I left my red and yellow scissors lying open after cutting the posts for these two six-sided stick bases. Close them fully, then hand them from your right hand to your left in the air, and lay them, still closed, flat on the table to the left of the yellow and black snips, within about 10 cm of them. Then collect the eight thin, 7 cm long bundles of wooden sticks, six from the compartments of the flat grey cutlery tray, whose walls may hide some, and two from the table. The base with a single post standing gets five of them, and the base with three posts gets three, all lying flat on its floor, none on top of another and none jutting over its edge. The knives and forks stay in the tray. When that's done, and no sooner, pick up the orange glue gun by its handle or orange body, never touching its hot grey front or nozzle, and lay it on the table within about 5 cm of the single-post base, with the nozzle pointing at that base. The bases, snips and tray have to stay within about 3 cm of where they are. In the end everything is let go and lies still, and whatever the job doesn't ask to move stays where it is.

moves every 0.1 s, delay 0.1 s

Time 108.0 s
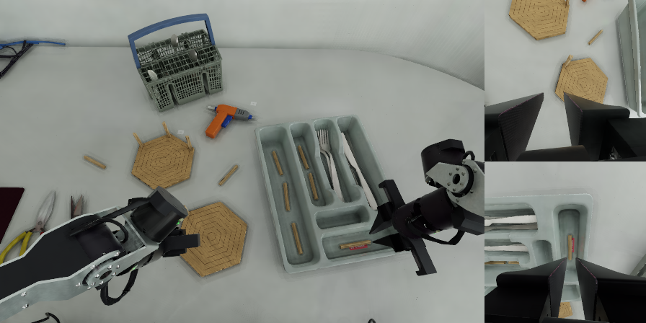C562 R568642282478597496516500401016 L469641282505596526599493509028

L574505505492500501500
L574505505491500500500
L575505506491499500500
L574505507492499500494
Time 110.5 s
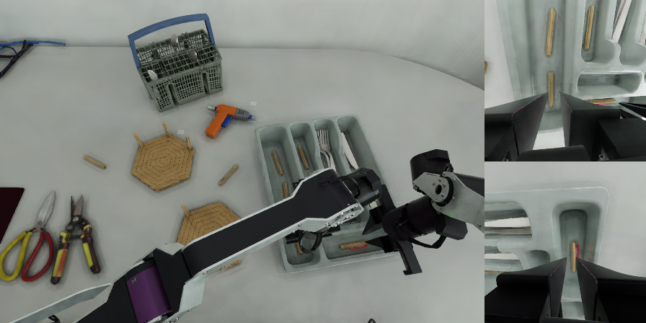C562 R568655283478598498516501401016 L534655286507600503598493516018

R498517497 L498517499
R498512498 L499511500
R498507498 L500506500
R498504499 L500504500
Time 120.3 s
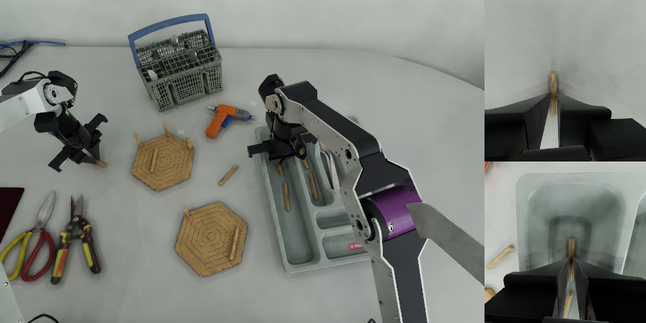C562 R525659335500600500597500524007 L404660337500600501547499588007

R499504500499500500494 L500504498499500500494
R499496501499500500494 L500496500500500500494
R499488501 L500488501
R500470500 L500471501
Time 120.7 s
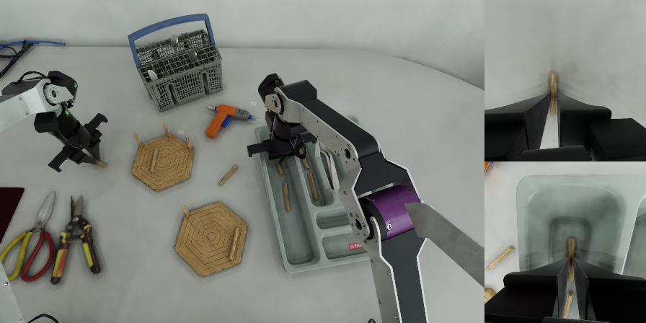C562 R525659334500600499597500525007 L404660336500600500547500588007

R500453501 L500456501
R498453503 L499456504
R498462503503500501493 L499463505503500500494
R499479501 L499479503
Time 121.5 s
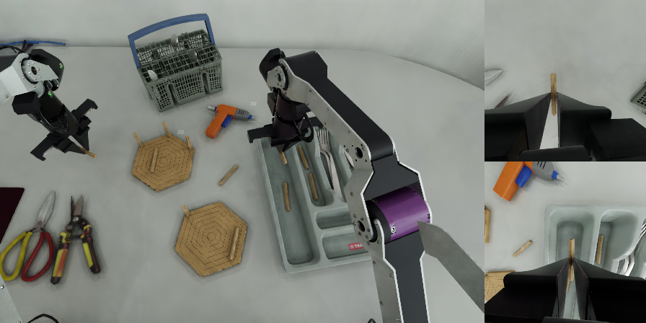C562 R525644335500600499597500525007 L404646336501600500547500588007

R500496499 L500495501
R500497500 L500496501
R500497500 L500497501
R499498500 L500498500
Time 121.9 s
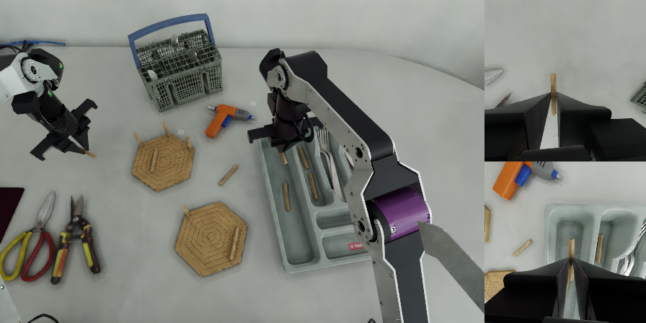C562 R525643334500600499597500525007 L404646336501600500547500588007

L500499500
hold
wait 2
R496499494500502500493 L507496500500505500494
R492499488500503500493 L514492500500510500494
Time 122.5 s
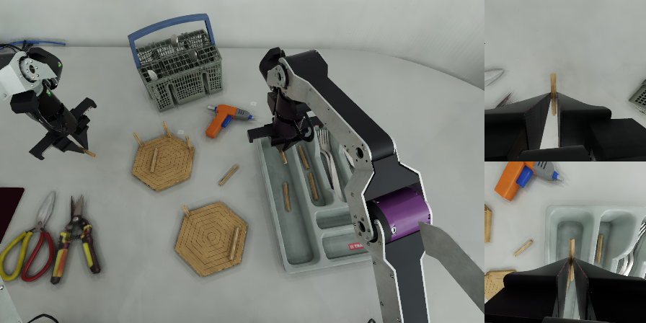C562 R525643334500600499597500523007 L404645336501600500549500587007

R482497474501506501493 L529485500500520500494
R474497463501508501493 L542481501501528500494
R468497452500509500493 L545484502501528500494
R466499448500510500493 L541488501501526500494
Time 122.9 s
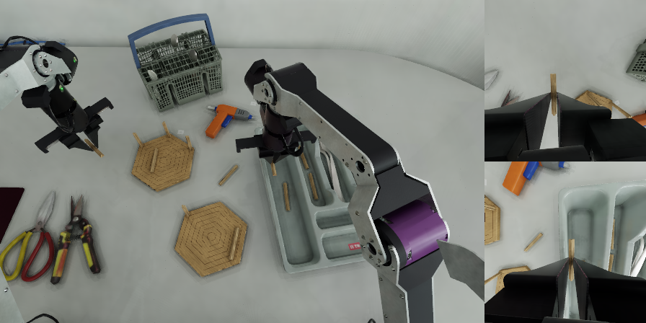C562 R516642322500600500599500511007 L417640336500600499575500567007

R467502447500510500493 L545495501501530500494
R467503447499511500493 L551499500500534500494
R467504448499511500493 L555502500500536500494
R466504448500510500493 L555504500500537500494
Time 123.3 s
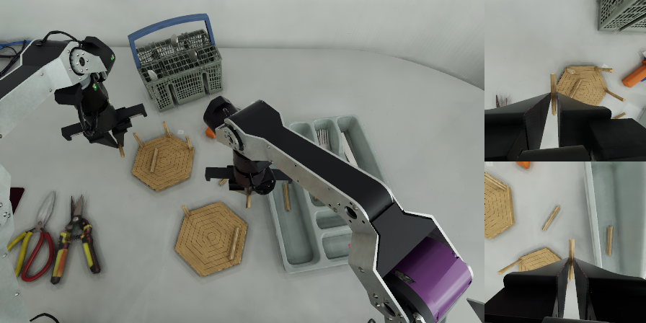C562 R502643302500600499600500493007 L435638336500600500596500526007

R470509453500509500493 L542510499500530500494
R474513459500508500493 L532513499500524500494
R485524475500504500493 L521527500500513500494
R493533488 L514541500500503500494
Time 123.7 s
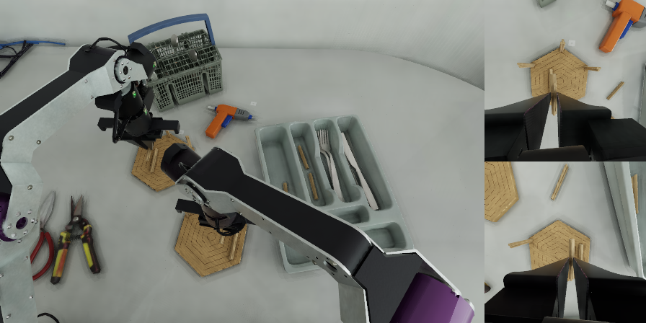C562 R491647286499600500598501483007 L448642336501600502600499492007

R499531496 L507544498
R502527497 L503538496
R502518499 L502525498
R501513499 L502516499
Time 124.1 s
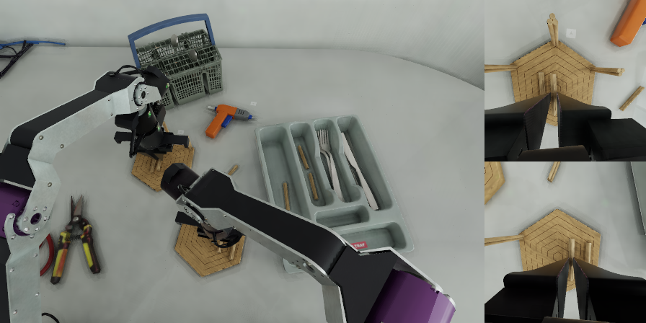C562 R491656286500600500598500482007 L449656335500600500600500492007

R500508500500501500514 L502508500500500500514
R500505500500501500508 L502504500500500500511
R500503500500501500505 L502502500500500500507
R500503500 L502502500
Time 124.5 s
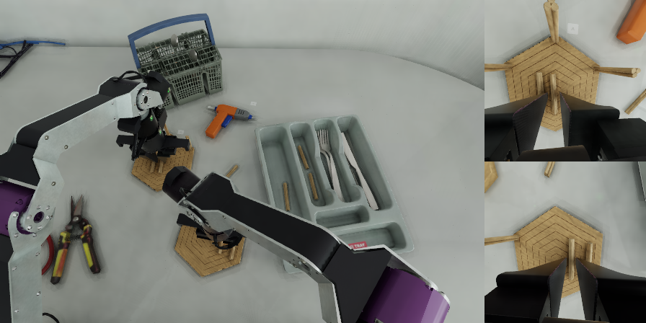C562 R491657285500600500598500482016 L449657336500600500600500492017

R500503500 L502502500
R500503500 L502502501
R500502500
hold
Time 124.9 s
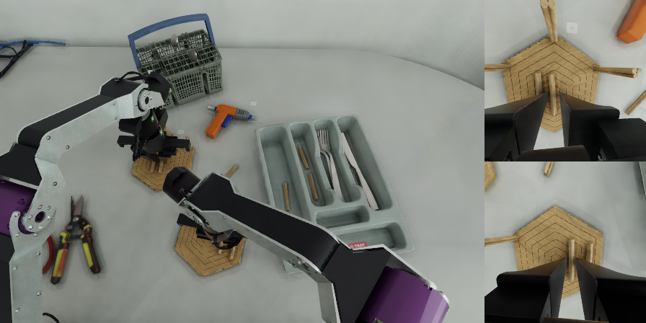C562 R491658285500600500598500481016 L449658335500600500600500492017

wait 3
R499491501
R497483503
R500466502
R502452502
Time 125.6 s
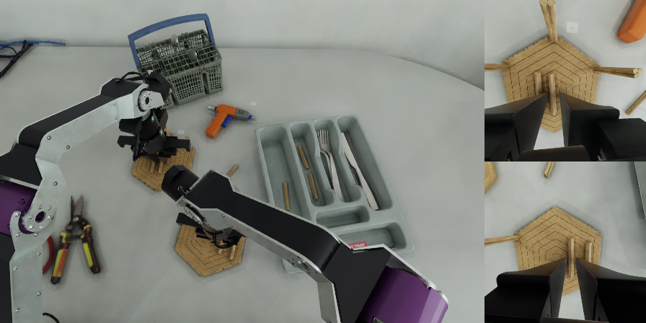C562 R491654285501600498598498481016 L449658335500600500600500493017

R514456510501497501500 L501490501
R525468519501495502500 L501479503
R545485529501495501500 L503461500
R556495534500494500500 L505448499
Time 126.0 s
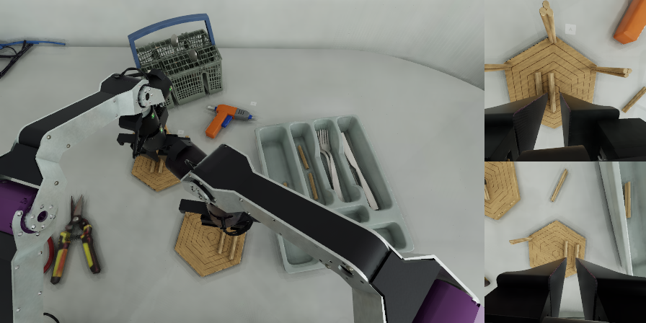C562 R499641291500600500599500489016 L450653335500600498600500493017

R562500535500494499500 L523457496502509499500
R561501536500494500500 L539472494502517499500
R560501535500494500500 L559489488501524500500
R560501536500495500500 L569499485500527500500
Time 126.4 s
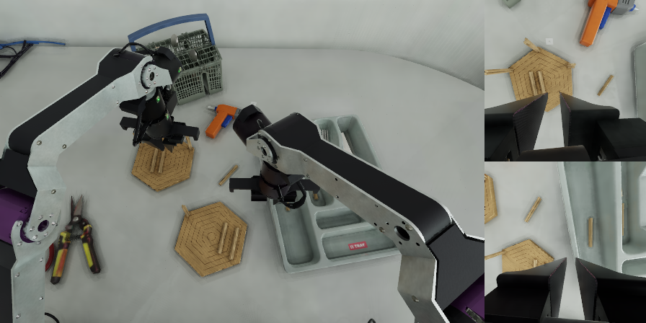C562 R523642304500600499600500502016 L463641333501600501597500474017

R557501535500495500500 L573503484499528500500
R555502534500495500500 L571504485499527501500
R541501525500496500500 L553503490500520500500
R528500517500498500500 L537503493500514500500
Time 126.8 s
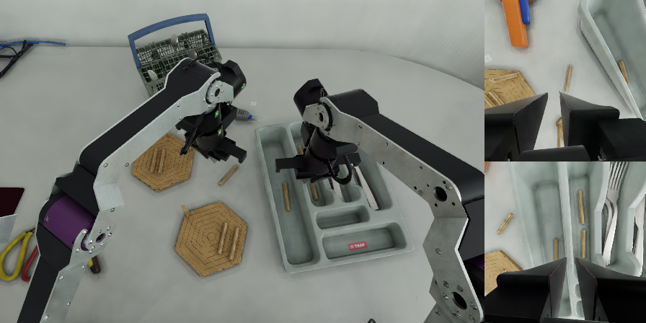C562 R543643316500600500600500510016 L490642327501600501581500442017

R513499507 L515501497499506501500
R506499502 L503499501
R503499500 L498499501
R502499499 L497497500
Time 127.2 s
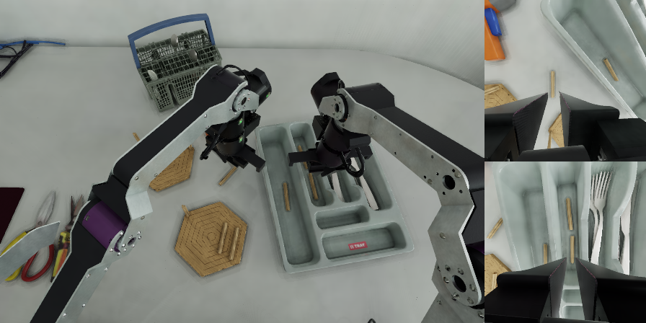C562 R546643318500600500599500511016 L495643326500600500578500438017

R502499500 L497497500
R502499500 L497497500
L498498500
hold
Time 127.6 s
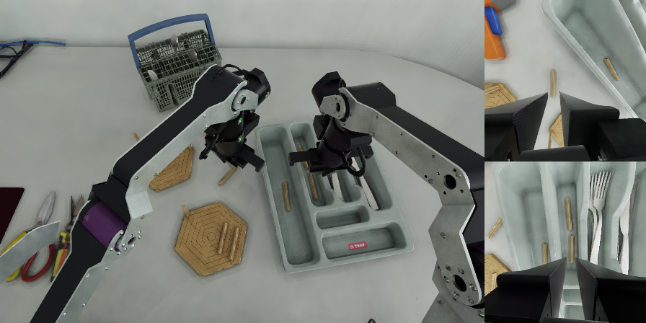C562 R546643318500600500599500511016 L494643326500600500578500438017

hold
hold
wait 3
R500507500 L499508501501501499500
R501515500500501500500 L497516501
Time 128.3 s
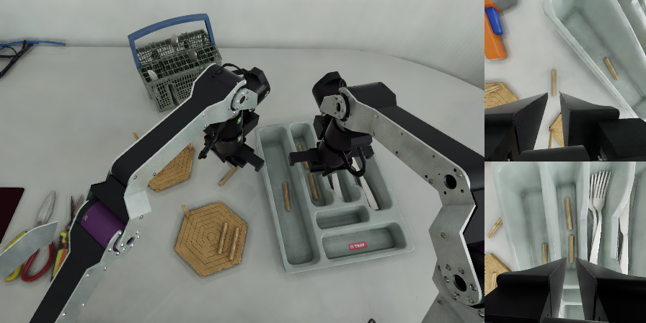C562 R546643318500600500599500511016 L494643326500600500578500437017

R501530500 L495531499
R501541499 L496540499499501501500
R501538497 L497537498
R501529496 L498531498
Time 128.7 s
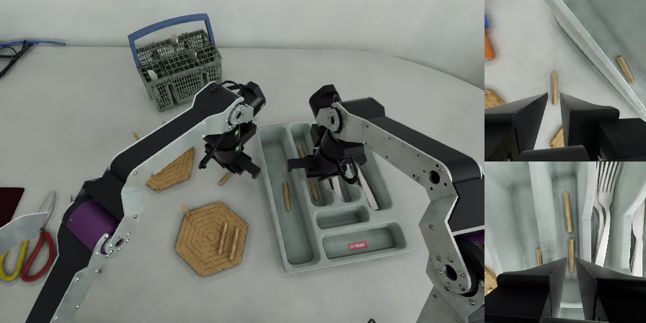C562 R546655318500600500599500511016 L493655327500600501577500436017

R501518498 L499521499
R500512499 L500514500
R500507500 L500507500
R500504500 L500504500
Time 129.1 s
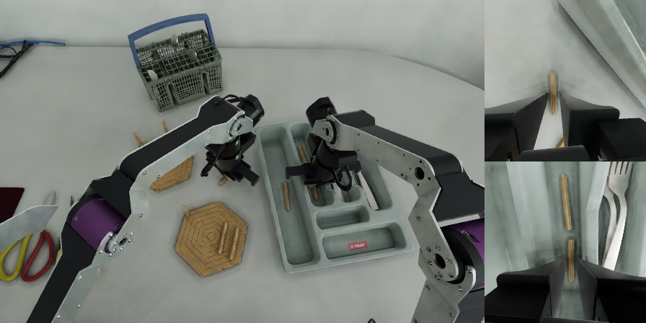C562 R546659318500600500599500511016 L493660326500600500577500436017

R500504499500501500484 L500504500500500500483
R500504499500501500484 L500504500500500500483
R499504499500500500493 L500504500500499500494
R499504499499500500493 L500504500500500500494
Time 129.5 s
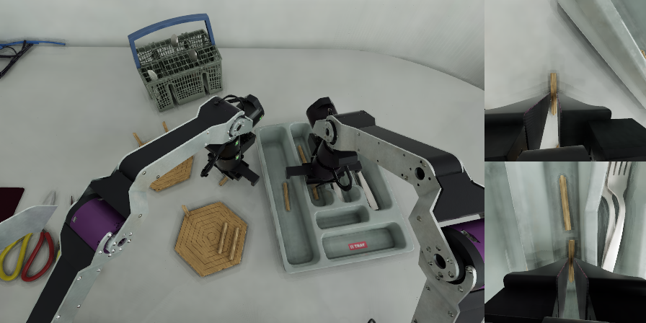C562 R547659318500600500599500511007 L493660326501600500577500436007

R499495500499500500493 L501496501500500500494
R499487502 L501488502
R499470501 L500472501
R499453501 L500457501
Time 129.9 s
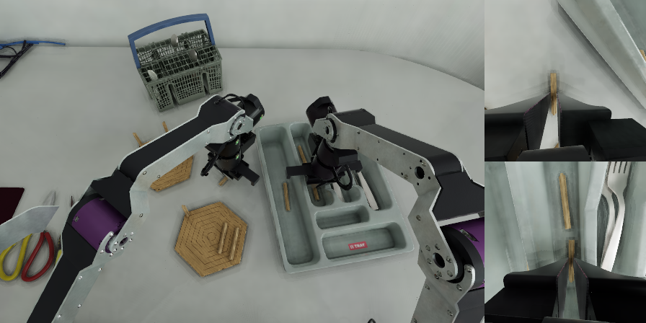C562 R547657317501600497599499511007 L492658326499600498577500436007

R499454503503500501493 L502457502
R498463504504500501493 L502465502
R499479502 L501480501
R499489501 L500491500
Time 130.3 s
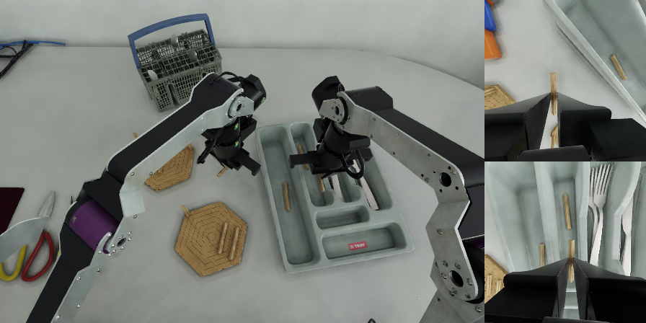C562 R547644318500600499599500511007 L493646327501600500577500436007

R500494501 L500496500
R500495500 L500496500
R500495500 L500496500
R499496500 L500496499
R499497501 L500497500
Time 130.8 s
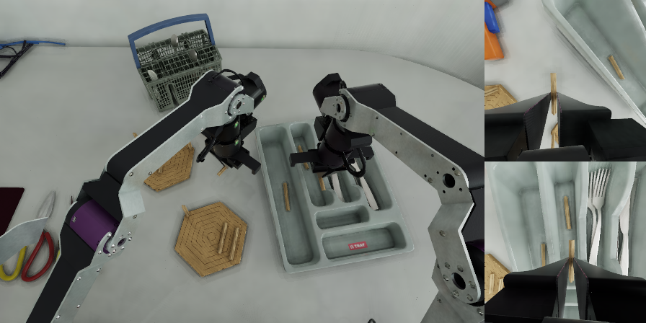C562 R547643318500600500599500511007 L493646326500600500577500436007

hold
hold
hold
hold
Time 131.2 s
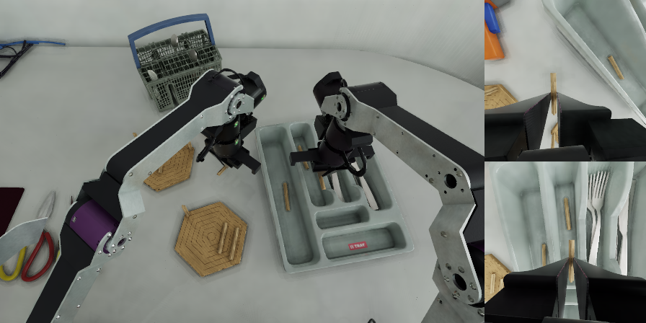C562 R547643318500600500599500511007 L493645326500600500577500436007

R491499495500502500493 L494496501500497500494
R482499490 L487493502500494500494
R461498479500503500493 L472487506500487500494
R447499471500506500493 L460483509500481500494
R437501466500505500493 L449485512500476500494
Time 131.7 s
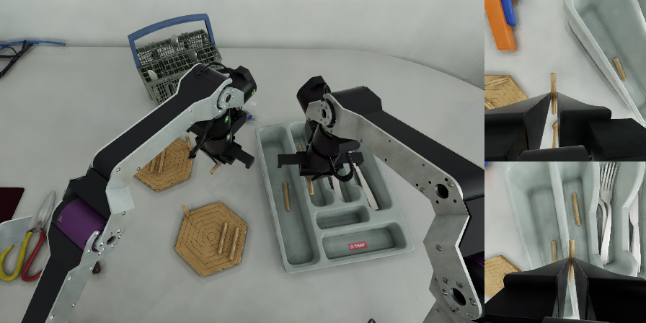C562 R534642312500600500600500501007 L484642328500600499586500450007

R435503465500505500493 L443488513501473500494
R434507465500505500493 L444498512501474500494
R435510466500505500493 L448505511501476500494
R435513466500505500493 L463514507500483500494
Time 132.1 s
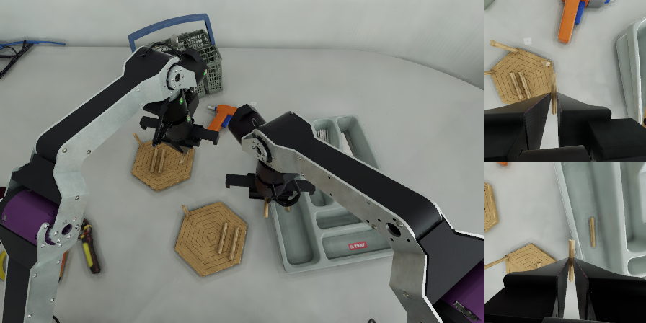C562 R509643298501600499599499489007 L463640333500600500599500483007

R434513467500505500493 L476520504500490500494
R444517472500503500493 L489531502500496500494
R455521478500502500493 L497538499
R476527489 L499533498
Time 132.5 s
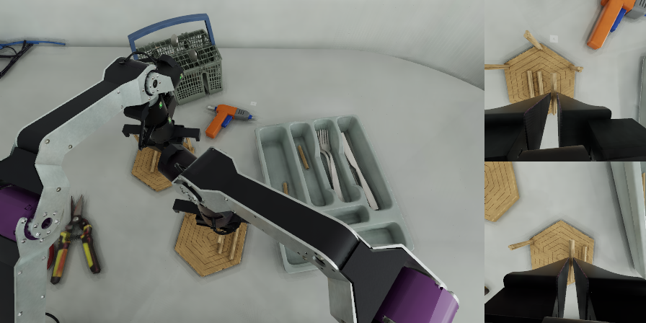C562 R487649288501600499598499481007 L457649336501600501600499492007

R490530497 L499526497
R499525500 L500517499
R502519499 L501512500
R501511499500500500514 L501507500500500500514
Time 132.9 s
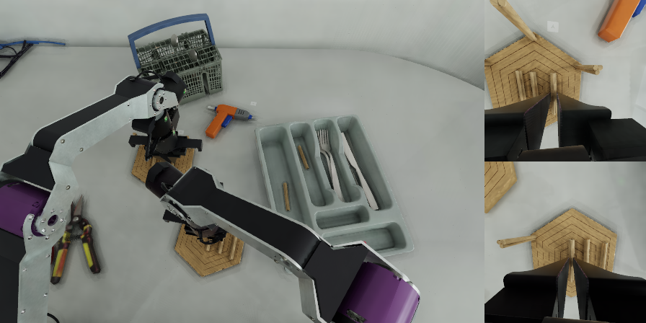C562 R484657287500600500598500482007 L457657335500600500600500492007

R500505500500500500508 L501504500500500500511
R500503500 L501503501500500500507
R500503500 L501502501
R500503500
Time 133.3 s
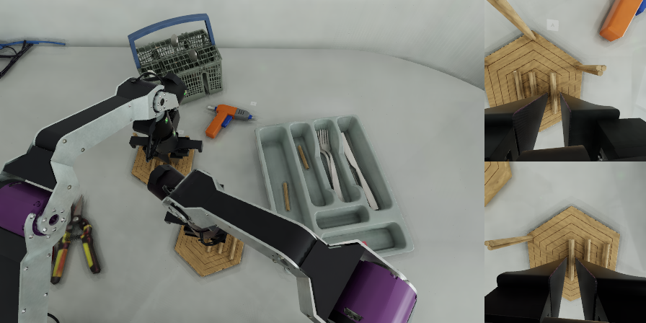C562 R485658287500600500598500482015 L457658335500600499600500492017

R500502500
hold
hold
hold
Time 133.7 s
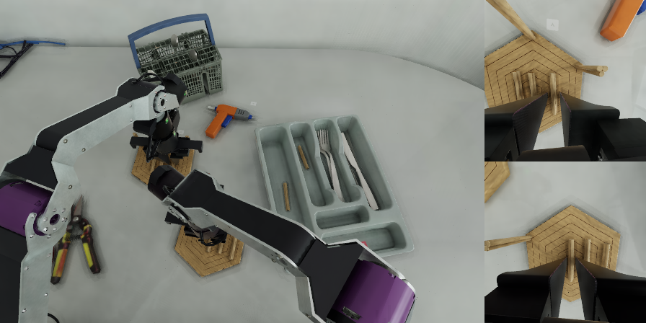C562 R485658287500600500598500482015 L457658335500600499600500492017

hold
R499490501 L500492501
R497480502 L501484502
R501462503 L500465501
R504449504 L500451500
R520457518502496502500 L491447501
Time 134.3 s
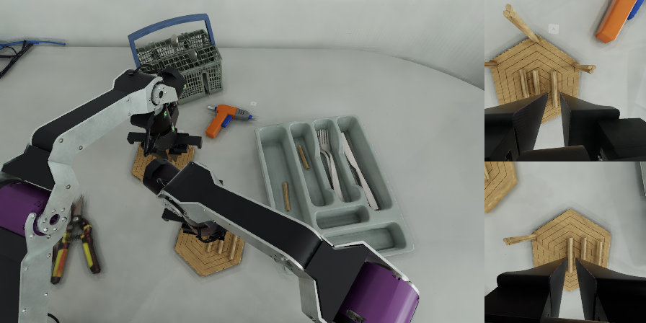C562 R486648287502600498598498481015 L456649334499600497600500492017

R534473531502492502500 L482450502
R551490542500492501500 L465466500
R559499545499491499500 L452478500
R562502547500492499500 L457488498
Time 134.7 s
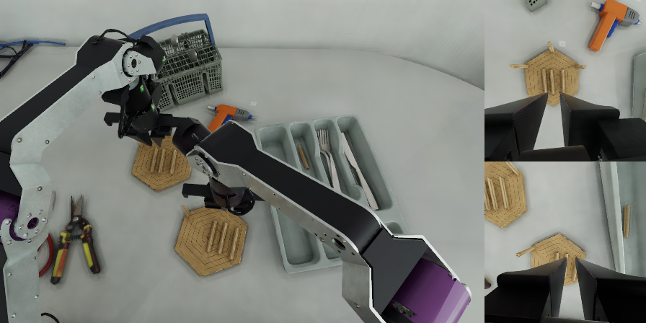C562 R502641301499600500600501497015 L446635335501600501600500491017

R560502548500492500500 L469493497
R561502548500491500500 L486496497
R560502549500491500500 L496498497
R557501546500491500500 L499498498
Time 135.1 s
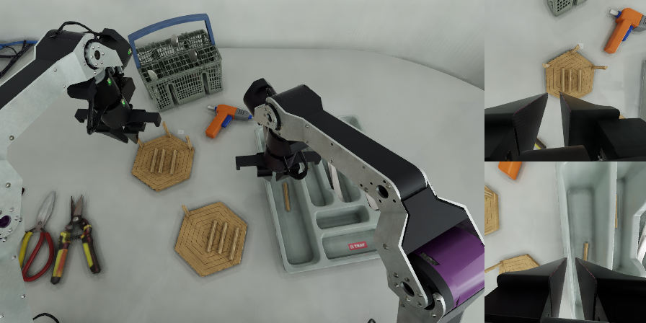C562 R525642319500600500599500513015 L438633336500600500600500493017

R555502545500492500500 L499499497
R541502534499494500500 L499499497
R530501524499496500500 L500499498
R513500511
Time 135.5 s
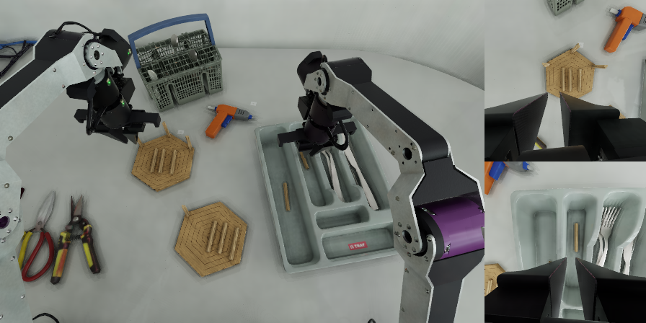C562 R543643333500600500597500522015 L438633335500600500600500493017

R504499504
hold
hold
hold
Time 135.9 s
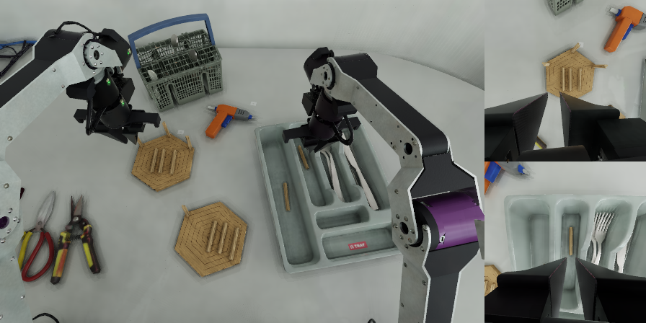C562 R544643334500600500597500523015 L438633335500600500600500493017

hold
hold
hold
R499507501500501500500
